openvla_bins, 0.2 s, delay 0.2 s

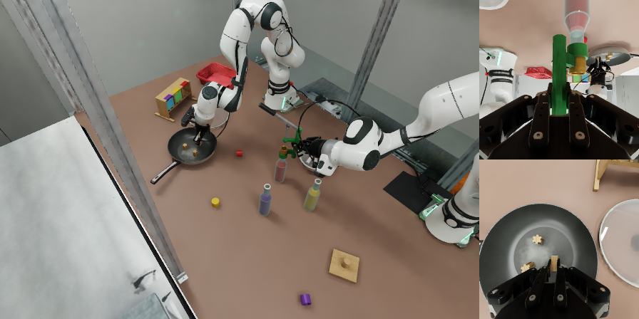R -215 -93 1476, -25 55 79, 33 -72 61, 16. L 235 -66 1169, -51 -20 84, -80 47 -38, 21. Camera 1100, 0 -65 -76

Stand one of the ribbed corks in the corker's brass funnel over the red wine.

133 116 105 118 138 123 1 128 128 128 128 128 128 0
